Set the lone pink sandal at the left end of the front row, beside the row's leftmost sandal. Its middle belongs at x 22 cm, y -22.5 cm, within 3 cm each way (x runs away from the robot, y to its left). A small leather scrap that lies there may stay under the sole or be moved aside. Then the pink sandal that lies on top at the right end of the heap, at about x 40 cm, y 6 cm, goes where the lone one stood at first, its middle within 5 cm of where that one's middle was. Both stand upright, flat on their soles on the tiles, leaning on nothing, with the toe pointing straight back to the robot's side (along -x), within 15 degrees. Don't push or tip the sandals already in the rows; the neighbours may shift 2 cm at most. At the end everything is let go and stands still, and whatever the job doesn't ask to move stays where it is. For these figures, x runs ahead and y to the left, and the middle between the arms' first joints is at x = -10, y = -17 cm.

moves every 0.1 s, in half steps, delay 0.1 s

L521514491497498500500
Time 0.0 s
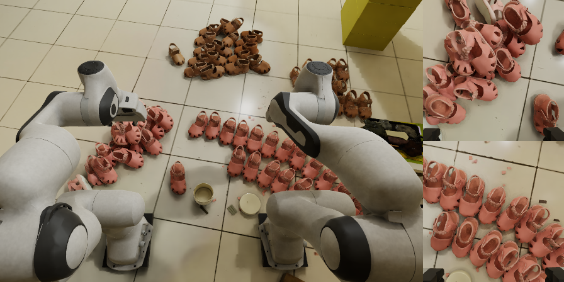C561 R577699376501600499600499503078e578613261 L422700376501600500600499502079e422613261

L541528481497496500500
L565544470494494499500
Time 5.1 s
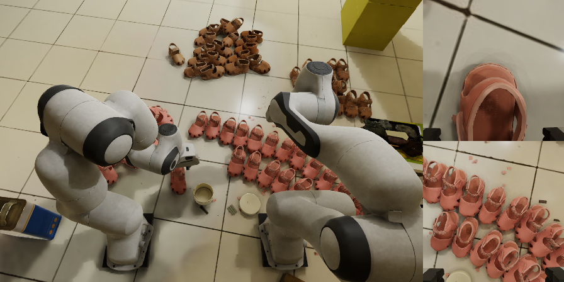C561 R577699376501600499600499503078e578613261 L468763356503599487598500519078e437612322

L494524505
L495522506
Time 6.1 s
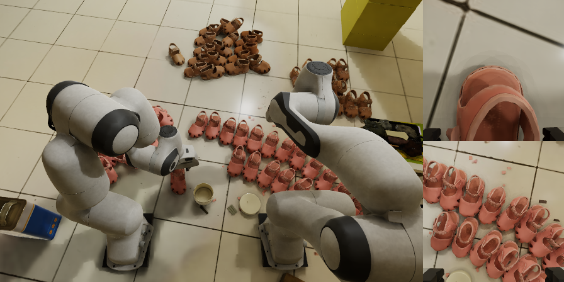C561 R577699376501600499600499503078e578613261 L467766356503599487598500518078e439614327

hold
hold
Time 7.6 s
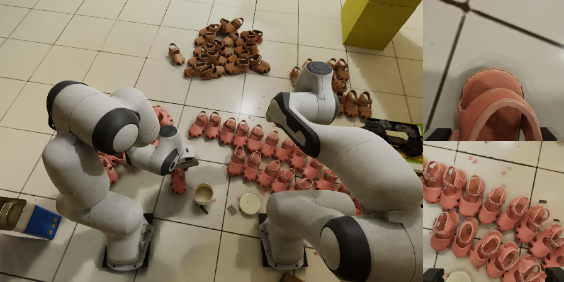C561 R577699376501600499600499503078e578613261 L467767356503599486598500519061e438614327

L499478521500502500507
L500458538
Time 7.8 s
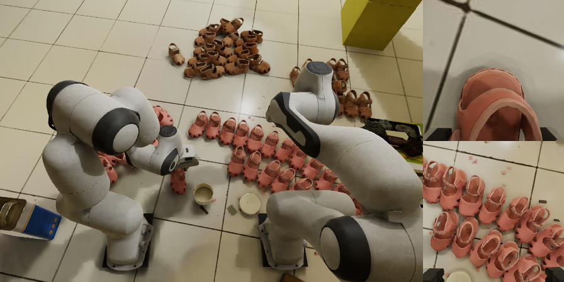C561 R577699376501600499600499503078e578613261 L467766357503599487598500519061e438614327

L497440551
L493428559
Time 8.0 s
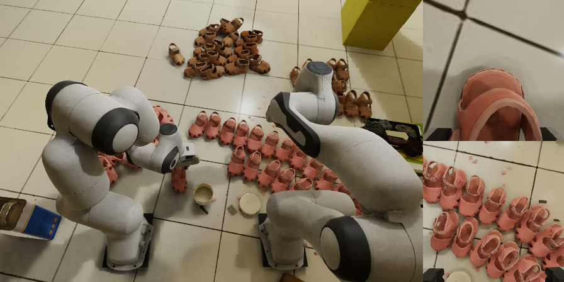C561 R577699376501600499600499503078e578613261 L468765360504599486598499519061e437614326

L491422560
L489438541
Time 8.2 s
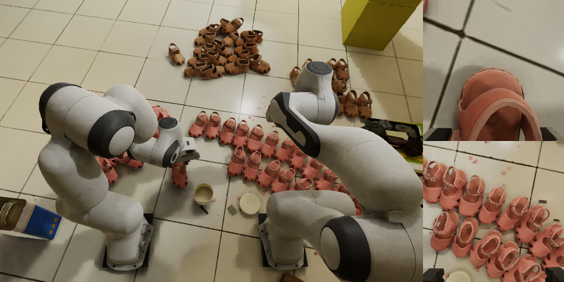C561 R577699376501600499600499503078e578613261 L468760365504599486598499520061e436612323

L489456521
L487474505
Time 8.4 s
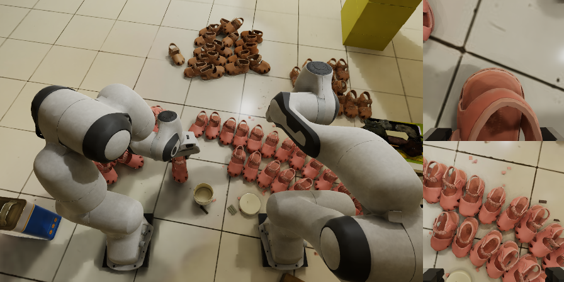C561 R577699376501600499600499503078e578613261 L468757368505599487598498520061e435611320

L486484498498504504500
L488486497498504504500
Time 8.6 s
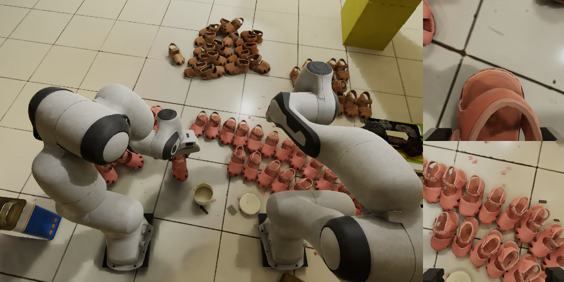C561 R577699376501600499600499503078e578613261 L468757368505599487598498520061e435611320

L486486498498504504500
L489486499
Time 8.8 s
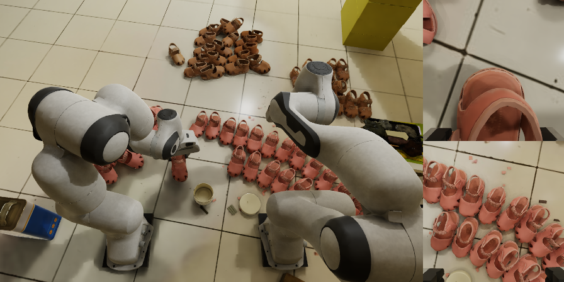C561 R577699376501600499600499503078e578613261 L468756368504599486598499519061e434611319

L493488501
L496492498
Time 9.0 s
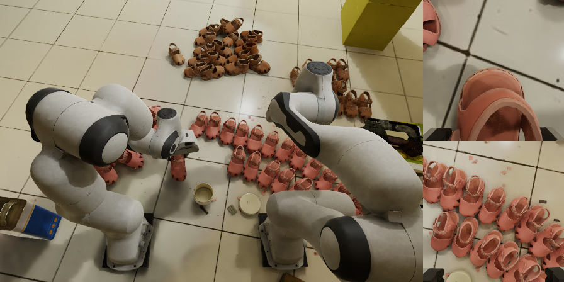C561 R577699376501600499600499503078e578613261 L467755368503599486598500519061e434610318

L499496496
L499500496
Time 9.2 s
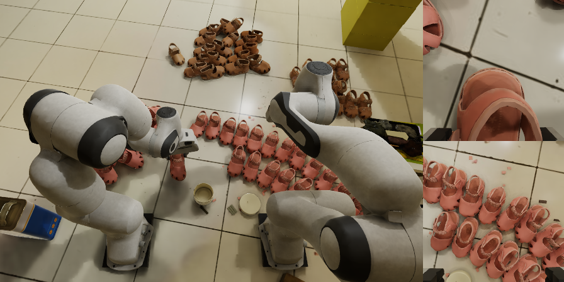C561 R577699376501600499600499503078e578613261 L467754368503599486598500518061e434610317

L501504494
L501504494
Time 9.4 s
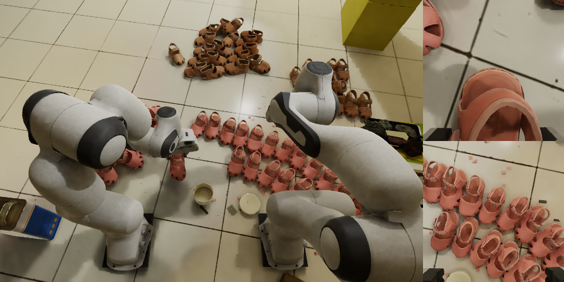C561 R577699376501600499600499503078e578613261 L467754368503599486598500518061e434610317

L502504496
hold
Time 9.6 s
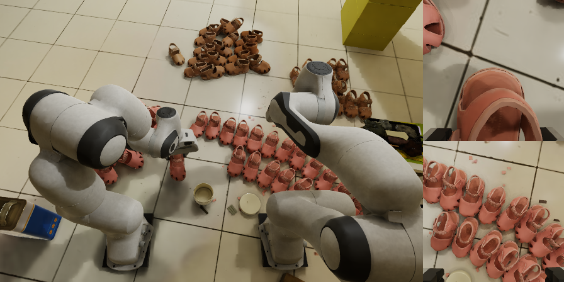C561 R577699376501600499600499503078e578613261 L466755367502599486598500518061e434610317

hold
hold
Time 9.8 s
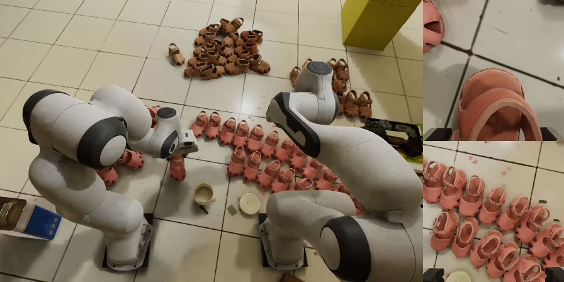C561 R577699376501600499600499503078e578613261 L467755367502599486598500517061e434610317

hold
L523500520502502499500
L544498537502506499500
L568498551502510499500
L587500559500510500500
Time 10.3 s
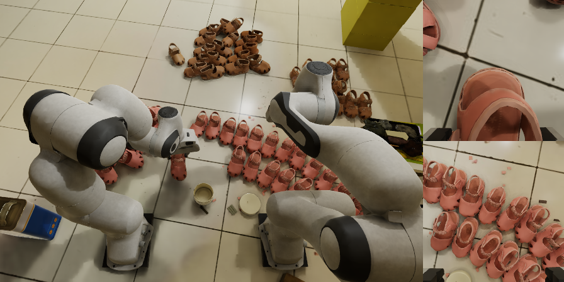C561 R577699376501600499600499503078e578613261 L470753370502599488599499514061e434610317

L596506557496510501500
L601512551494508502500
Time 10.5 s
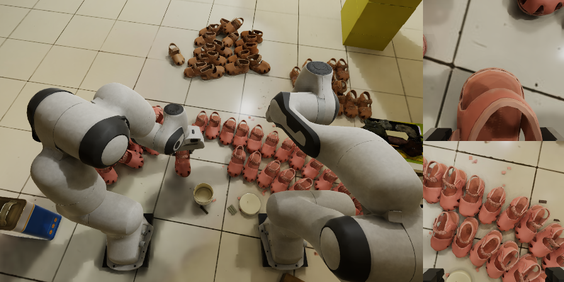C561 R577699376501600499600499503078e578613261 L476752374502599489599499511061e436611319

L603516544493508501500
L605518540493506501500
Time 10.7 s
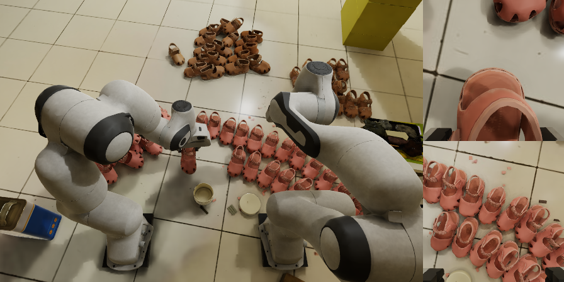C561 R577699376501600499600499503078e578613261 L483752376502599489600499508061e438612322

L578518528493504501500
L580518524494502502500
